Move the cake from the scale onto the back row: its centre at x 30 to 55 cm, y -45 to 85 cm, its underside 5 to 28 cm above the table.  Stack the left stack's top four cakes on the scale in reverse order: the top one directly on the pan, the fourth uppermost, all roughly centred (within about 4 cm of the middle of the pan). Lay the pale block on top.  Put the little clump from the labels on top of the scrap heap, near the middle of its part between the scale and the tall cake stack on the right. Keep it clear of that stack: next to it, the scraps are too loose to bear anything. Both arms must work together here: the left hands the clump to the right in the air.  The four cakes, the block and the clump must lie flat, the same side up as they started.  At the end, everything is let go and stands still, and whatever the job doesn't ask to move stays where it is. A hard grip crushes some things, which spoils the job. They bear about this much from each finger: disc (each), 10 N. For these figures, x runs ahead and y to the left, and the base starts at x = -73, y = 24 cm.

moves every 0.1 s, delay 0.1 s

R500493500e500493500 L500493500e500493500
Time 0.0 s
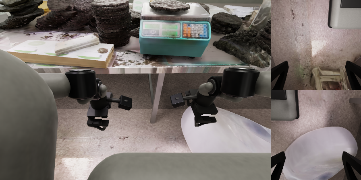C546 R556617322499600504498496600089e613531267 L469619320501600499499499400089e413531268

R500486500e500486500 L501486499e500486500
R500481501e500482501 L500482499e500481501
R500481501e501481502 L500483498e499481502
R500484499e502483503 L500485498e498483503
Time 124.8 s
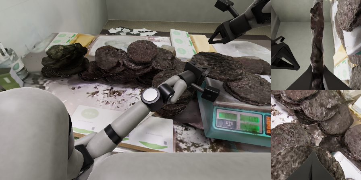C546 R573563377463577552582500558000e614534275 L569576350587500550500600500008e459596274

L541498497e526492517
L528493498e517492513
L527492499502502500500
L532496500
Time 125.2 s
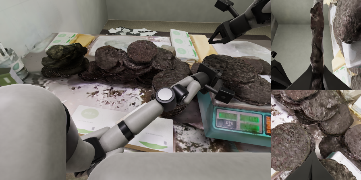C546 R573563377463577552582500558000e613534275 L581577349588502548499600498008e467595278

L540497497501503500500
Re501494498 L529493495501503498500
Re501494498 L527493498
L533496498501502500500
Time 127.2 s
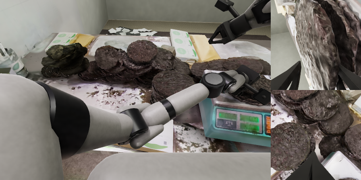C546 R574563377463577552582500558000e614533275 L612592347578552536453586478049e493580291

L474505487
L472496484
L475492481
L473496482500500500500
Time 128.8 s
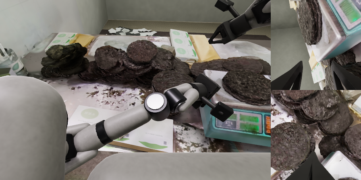C546 R574563377463577552582500558000e614533275 L569587332581539543465592482044e447587278

R495528507 L469499496503499495500e467486488
R494538508 L461503495502498495500
R494530505 L472504498501498497500
R494526506 L474504495501499496495
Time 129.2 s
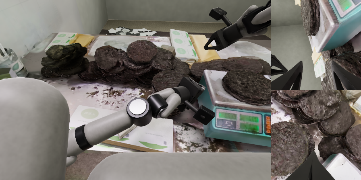C546 R572572379463577552582500558000e613537276 L556588331582533546471594485044e435583272

R494528509 L469500494502499494495e470477488
R493535509 L461502496503498494500e465469487
R494531504 L472504498502498498500
R496524504 L474504498501499497500
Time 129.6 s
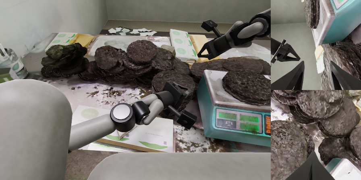C546 R570583382463577552582500558000e611543278 L545589330584525549478597488039e425576267

R497522505 L470503499502499494500
R497527505 L462509501503498494500e478469491
R497522501 L477508498501499497500e486474499
R498518500 L477511503501499499500
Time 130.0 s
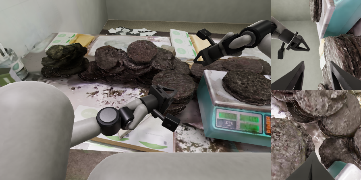C546 R569592383463577552582500558000e610548279 L534590329585517551485599492039e418569263

R500516501 L472511508502498496500
R501518502 L467517509502497496500
R500515499 L469520510501497496500
R499507499 L472519510502498496500
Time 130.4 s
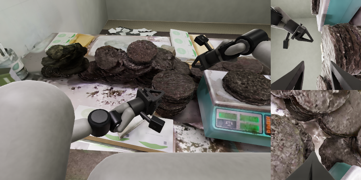C546 R569598384463577553582500558000e609551279 L524594332584510553491599496039e415564262

L473520512502498496500
L483513506501499497500
L487510505500499497500
L488507505501499497500e501511491
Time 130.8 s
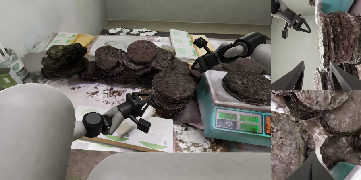C546 R569599383463577552582500558000e609552279 L515601336583506555495600498039e415565260

L486509508e502515489
L491509503500499498500
L495509500
L494506501500499498500
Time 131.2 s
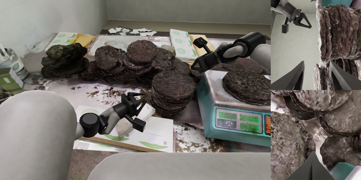C546 R568599383463577552582500558000e609552279 L510604338582503557497600499039e415569258

L494502503e503513489
L496502502e504517486
L498504499500500499500
L502504495
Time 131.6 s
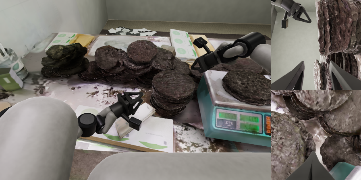C546 R568599383463577552582500558000e609552279 L507605340581501558499600500039e416573255

L499502499
L498501501e506514489
L498500501e506514489
L502502498
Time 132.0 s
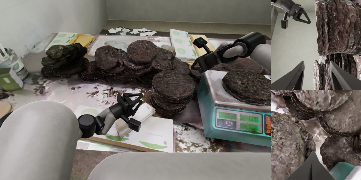C546 R568599383463577552582500558000e609552279 L505606341581500558499600501039e417576253

L505501494
L503500497
L503500497
L503500497
L503500497
